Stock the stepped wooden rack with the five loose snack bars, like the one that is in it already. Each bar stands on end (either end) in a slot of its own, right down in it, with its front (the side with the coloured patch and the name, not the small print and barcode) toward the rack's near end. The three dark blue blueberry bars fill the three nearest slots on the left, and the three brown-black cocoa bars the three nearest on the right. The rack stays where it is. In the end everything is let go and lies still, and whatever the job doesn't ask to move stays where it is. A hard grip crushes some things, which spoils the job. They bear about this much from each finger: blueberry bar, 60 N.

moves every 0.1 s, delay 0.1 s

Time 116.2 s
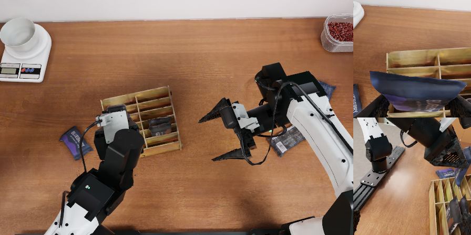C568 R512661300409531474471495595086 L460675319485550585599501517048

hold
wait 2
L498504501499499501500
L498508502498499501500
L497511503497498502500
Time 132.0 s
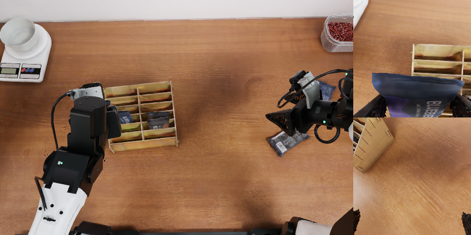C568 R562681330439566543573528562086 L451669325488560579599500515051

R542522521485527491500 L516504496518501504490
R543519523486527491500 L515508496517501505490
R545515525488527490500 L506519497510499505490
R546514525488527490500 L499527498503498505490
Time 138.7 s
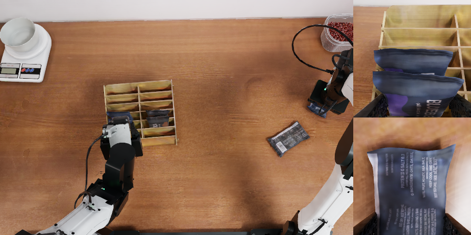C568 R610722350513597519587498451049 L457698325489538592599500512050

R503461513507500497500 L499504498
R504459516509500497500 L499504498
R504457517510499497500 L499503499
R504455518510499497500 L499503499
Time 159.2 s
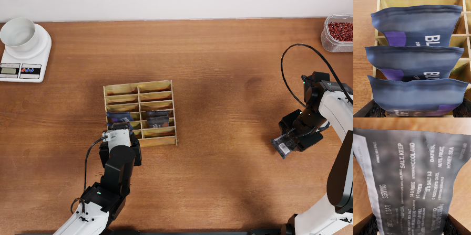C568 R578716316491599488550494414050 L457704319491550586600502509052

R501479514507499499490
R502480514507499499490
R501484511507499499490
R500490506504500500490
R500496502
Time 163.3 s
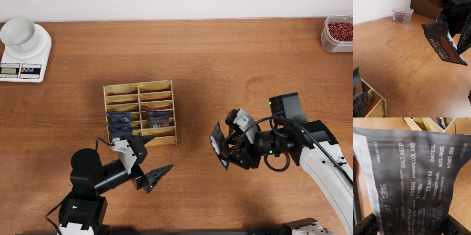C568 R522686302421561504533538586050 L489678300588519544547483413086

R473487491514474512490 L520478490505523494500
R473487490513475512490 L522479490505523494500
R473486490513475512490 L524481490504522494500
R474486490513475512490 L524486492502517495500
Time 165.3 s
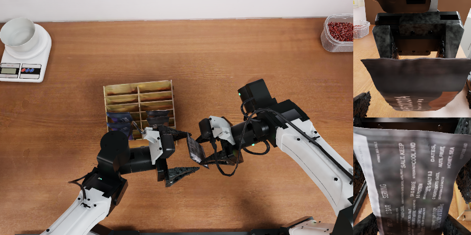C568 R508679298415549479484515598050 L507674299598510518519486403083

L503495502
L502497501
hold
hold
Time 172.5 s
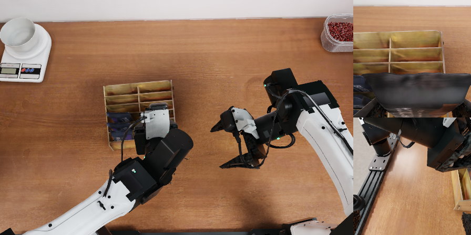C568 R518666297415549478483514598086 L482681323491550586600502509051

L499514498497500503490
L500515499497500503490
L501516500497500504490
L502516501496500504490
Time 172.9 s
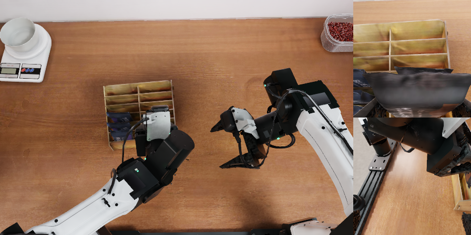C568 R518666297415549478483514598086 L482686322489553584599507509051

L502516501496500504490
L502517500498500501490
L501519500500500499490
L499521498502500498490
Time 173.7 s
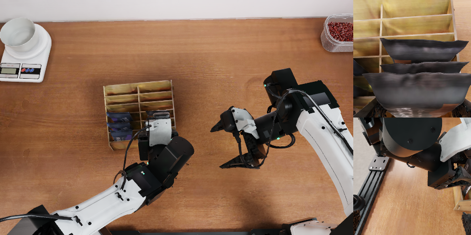C568 R518666297415549478483514598086 L482697322489552585599506509051

L500508499
L499511498501500499490
L499511498
L499511498501500499490
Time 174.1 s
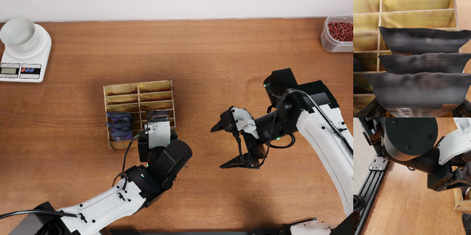C568 R518666297415549478483514598086 L482699322491550586600503509051

L500508498
L500506498
L501503499
hold
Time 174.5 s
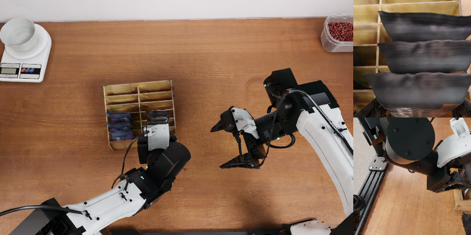C568 R518666297415549478483514598086 L481701322491550586600502509051

hold
hold
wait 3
L500500500500500499519
L500500500500500499519
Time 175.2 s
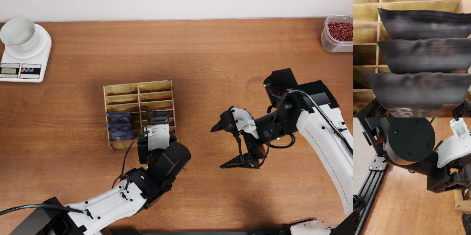C568 R518666297415549478483514598086 L481702322490550586600503509053

L500500500500501499513
hold
hold
hold
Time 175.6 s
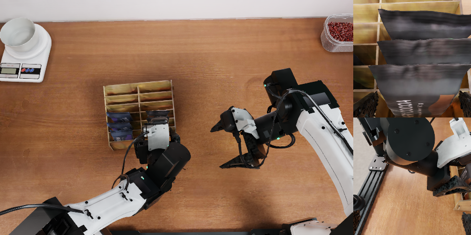C568 R518666297415549478483514598086 L481702322491550586600502510069

L502495486
L504490473
L504483467
L503479472504497496500
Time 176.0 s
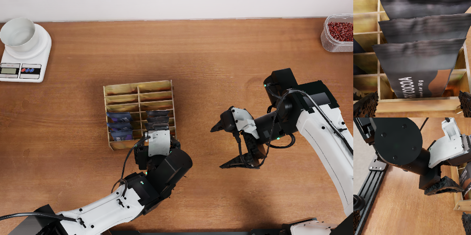C568 R518666297415549478483514598086 L482701314492553585600506505069

L501481480504495495500
L502470481505495495500
L504457479506495494500
L508457489507496490500
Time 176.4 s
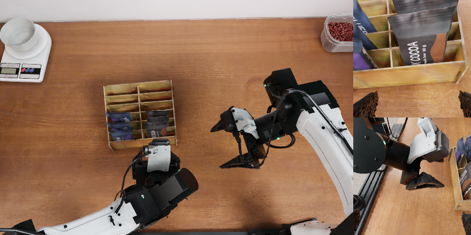C568 R518666297415549478483514598086 L481698304489555583599513504069

L509468500508495488500
L505482504506496492500
L503487502504497496500
L503488502503498497500
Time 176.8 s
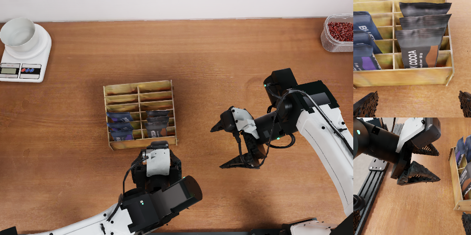C568 R518666297415549478483514598086 L482692303491551585600504508069

L504488502503499497500
L504490503503499498500
L502494502
L501496501
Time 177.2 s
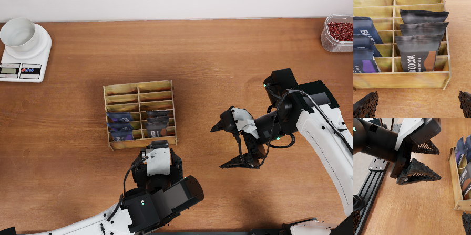C568 R518666297415549478483514598086 L483690304491550586600502509069

hold
hold
hold
hold
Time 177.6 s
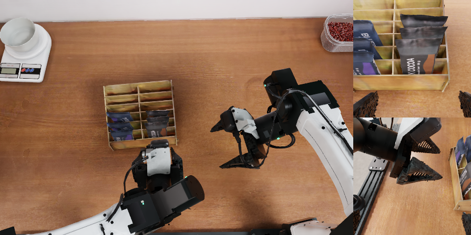C568 R518666297415549478483514598086 L483689304491549587600502510069

hold
hold
hold
hold
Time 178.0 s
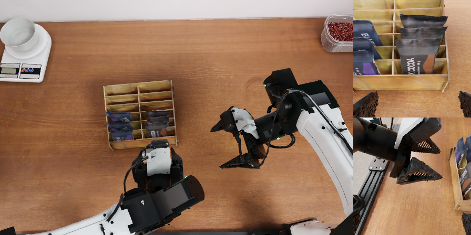C568 R518666297415549478483514598086 L483689304491549587600502510069

hold
hold
hold
hold
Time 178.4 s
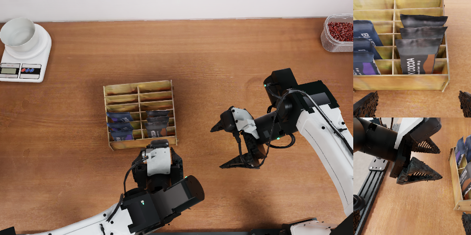C568 R518666297415549478483514598086 L483689304491549587600502510069

hold
hold
hold
hold
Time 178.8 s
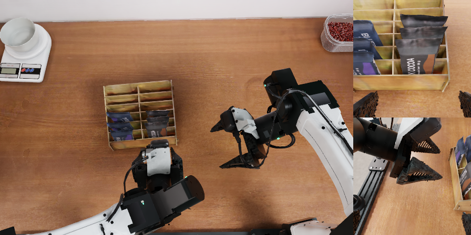C568 R518666297415549478483514598086 L483689304491549587600502510069

done
